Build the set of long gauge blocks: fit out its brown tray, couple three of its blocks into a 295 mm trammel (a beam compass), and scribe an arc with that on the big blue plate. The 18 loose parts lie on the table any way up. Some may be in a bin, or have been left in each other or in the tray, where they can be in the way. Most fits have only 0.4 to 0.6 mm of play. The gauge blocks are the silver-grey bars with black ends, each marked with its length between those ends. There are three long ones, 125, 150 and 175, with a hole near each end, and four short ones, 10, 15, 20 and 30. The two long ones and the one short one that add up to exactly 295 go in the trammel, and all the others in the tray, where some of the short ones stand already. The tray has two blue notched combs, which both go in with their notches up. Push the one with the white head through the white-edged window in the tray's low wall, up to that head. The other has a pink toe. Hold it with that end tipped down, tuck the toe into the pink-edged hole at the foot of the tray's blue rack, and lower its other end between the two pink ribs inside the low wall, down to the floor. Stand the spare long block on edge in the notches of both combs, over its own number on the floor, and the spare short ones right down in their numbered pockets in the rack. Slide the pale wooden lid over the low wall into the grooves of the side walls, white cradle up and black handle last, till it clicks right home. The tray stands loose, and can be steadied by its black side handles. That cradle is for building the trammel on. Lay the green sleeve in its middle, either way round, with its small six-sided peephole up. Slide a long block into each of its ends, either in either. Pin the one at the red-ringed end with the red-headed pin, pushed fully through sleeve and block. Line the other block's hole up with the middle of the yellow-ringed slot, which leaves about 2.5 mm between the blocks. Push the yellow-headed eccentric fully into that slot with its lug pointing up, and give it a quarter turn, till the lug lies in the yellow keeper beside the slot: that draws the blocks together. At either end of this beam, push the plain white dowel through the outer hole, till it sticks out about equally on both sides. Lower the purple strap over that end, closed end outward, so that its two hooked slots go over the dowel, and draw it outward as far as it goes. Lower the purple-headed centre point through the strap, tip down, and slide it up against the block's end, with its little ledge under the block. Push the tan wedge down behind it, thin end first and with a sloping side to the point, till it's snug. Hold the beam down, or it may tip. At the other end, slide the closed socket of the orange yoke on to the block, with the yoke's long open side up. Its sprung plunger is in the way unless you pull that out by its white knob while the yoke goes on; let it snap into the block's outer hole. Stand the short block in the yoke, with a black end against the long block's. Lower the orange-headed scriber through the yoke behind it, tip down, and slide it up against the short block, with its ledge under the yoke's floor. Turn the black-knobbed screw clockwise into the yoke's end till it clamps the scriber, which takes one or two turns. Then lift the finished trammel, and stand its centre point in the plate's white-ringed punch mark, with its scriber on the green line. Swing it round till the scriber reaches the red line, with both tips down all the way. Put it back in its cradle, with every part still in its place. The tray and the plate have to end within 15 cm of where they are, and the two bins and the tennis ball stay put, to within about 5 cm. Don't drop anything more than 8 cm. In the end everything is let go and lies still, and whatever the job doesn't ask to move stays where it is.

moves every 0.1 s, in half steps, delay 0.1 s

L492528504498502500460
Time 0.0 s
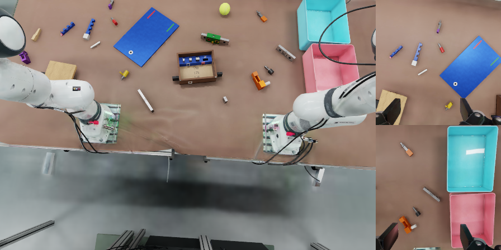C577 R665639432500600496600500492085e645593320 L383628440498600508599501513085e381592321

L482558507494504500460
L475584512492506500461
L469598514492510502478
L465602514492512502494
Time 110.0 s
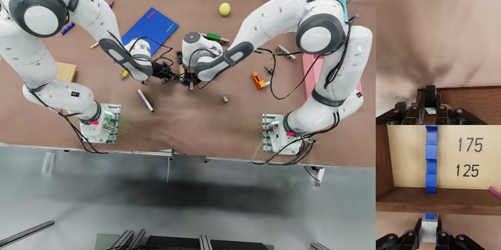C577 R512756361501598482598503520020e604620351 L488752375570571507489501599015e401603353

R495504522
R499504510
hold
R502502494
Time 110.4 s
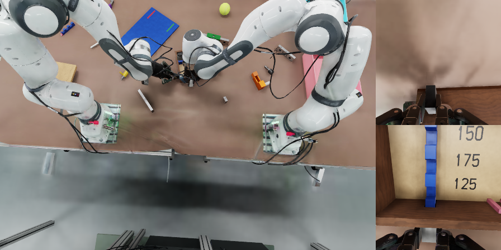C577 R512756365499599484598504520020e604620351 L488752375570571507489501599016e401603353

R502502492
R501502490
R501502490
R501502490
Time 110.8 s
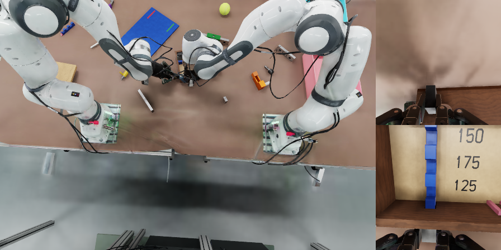C577 R512756365500599485598503521020e604620351 L488752375570571507489501599016e401603353

R501502490
R501502490
R501502490
R502502494
R500502496
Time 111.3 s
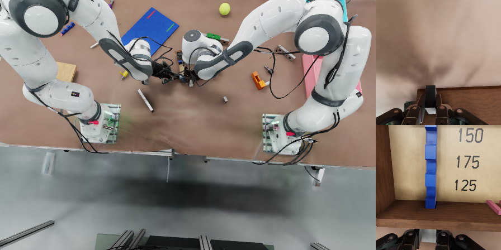C577 R512756365500599485598503520020e604620351 L488752375570571507489501599016e401603353

R500500498
R500500502
R498500504
R498500506
R499500510
R497500512
R497500514
R497500516
R497500516
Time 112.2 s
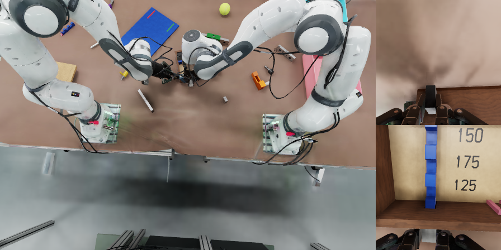C577 R512756365500599485598503520020e603620351 L488752375570571507489501599016e401603353

R497500516
R497500516
R497500516
R497500516
R497500514
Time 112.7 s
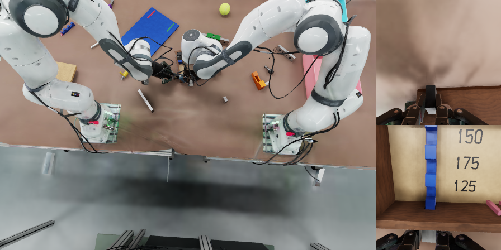C577 R512756366501599485598502520020e603620351 L488752375570571507489501599016e401603353

R497500510
R497498510
R497498510
R498498508
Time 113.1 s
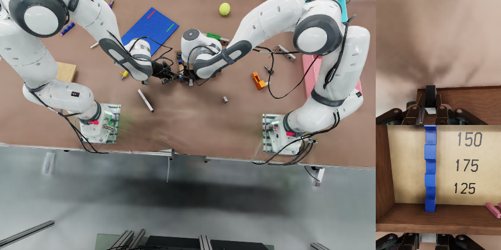C577 R511757367501599485598502520020e603621351 L488752375570571507489501599016e401603353

R498500504
R498498504
R498498504
R498500504
R498498504
R498498504
R498498504
R498498504
R498498504
R498498504
R498498504498498500514
R498498504498498500514
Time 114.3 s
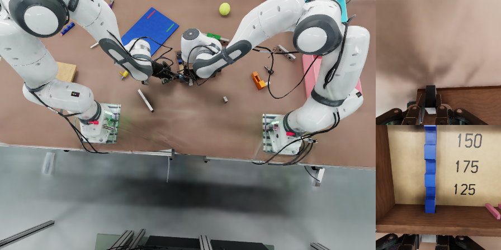C577 R511757367501599485598502520020e603621351 L488752375570571507489501599016e401603353

R498498504498498502514
R500500504498500500507
R500500506
R500500506
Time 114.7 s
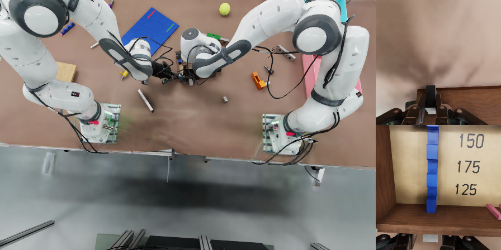C577 R511756367501599484598502521034e603621351 L488752375570571507489500599016e401603353

R500500506
R500500506
R500500506
R500500506
R500500506
R500500506
R500500506
R500500506
R500500506
R500500506
R500500506
R500500506
R500500506
R500500506
R500500506
R500500506
R500500506
R500500506
R500500506 L500502500500500500522
R500500506 L500502500500500500522
R500500506 L500502500500500500522
R500500506 L494502506500496500512
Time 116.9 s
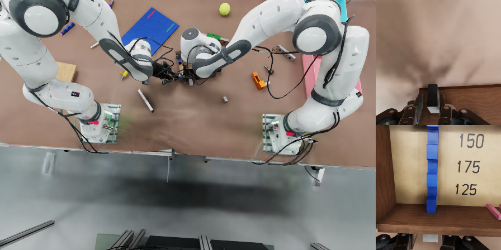C577 R511756367501599484598502521034e603621351 L489751374571570506491501600031e401604353

R500500506 L483504517500494502500
R500500506 L481502519502494502500
R500500506 L481502517502494502500
R500500506 L483502517502494502500
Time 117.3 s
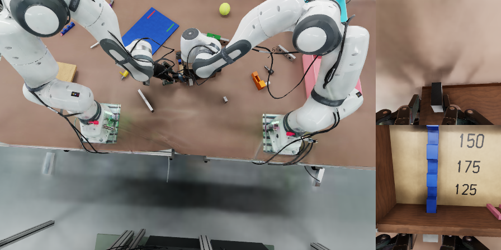C577 R511756367501599484598502521034e603621351 L490752373571570505492501600037e402604354

R500500506 L487502513
R500500506 L490500507
R500500506 L494498500
R500500506 L498496496
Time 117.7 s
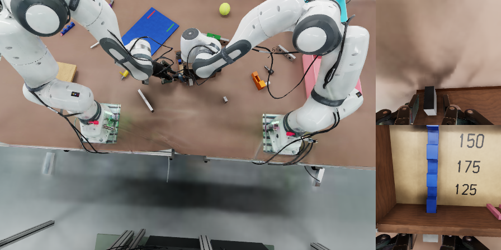C577 R511756367501599484598502521034e603621351 L488752376571571507490500600037e401604354

R500500506 L498496496
R500500506 L498496496
R500500506 L498496496
R500500506 L500496498
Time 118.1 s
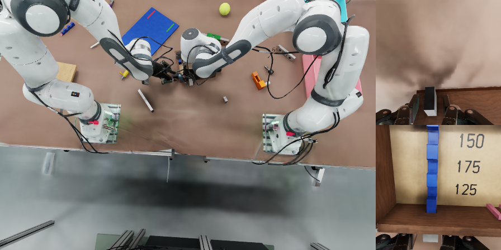C577 R511756367501599484598502521034e603621351 L488752375570571507489500599037e401604354

R500500506 L500494498
R500500506 L500494500
R500500506 L500494502
R500500506 L500494502
R500500506 L500494502
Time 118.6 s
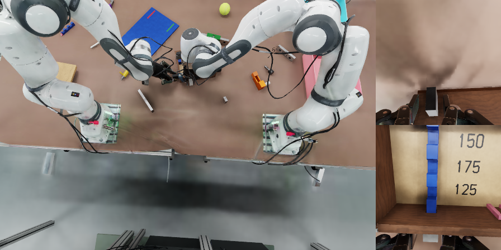C577 R511756367501599484598502521034e603621351 L488752375570571507489500599037e401604354

R500500506 L500496500
R500500506
R500500506
R500500506
